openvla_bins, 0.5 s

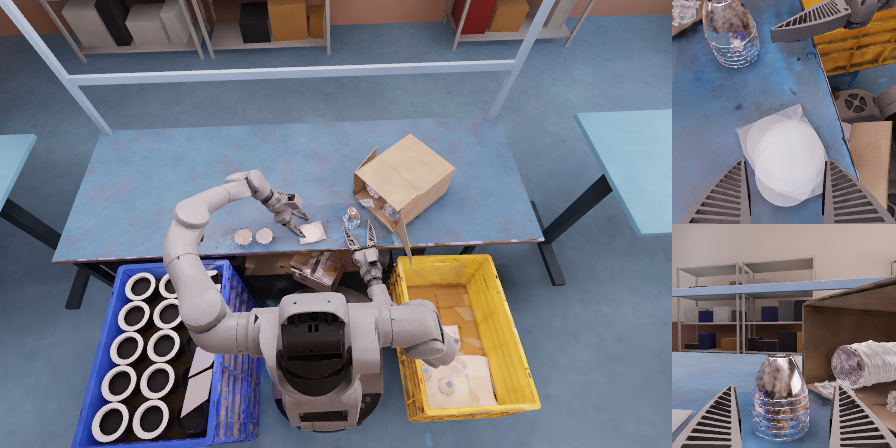R 85 8 1449, -25 -87 43, 97 -22 11, 93. L -132 13 1461, 49 48 73, -12 86 -49, 74. Camera 1318, 0 -50 -87

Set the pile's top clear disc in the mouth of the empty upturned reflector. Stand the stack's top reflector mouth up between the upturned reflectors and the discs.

123 112 139 128 128 128 199 127 132 135 128 128 128 157
